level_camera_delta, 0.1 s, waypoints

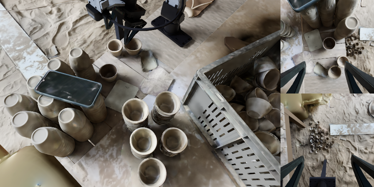R -376 279 771, -36 87 -34, -68 0 74, 98. L -64 377 391, -30 91 -29, -70 -1 71, 80. Camera 574, 0 89 45, 100 0 0

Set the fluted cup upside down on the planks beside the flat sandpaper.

L479533487496495504499
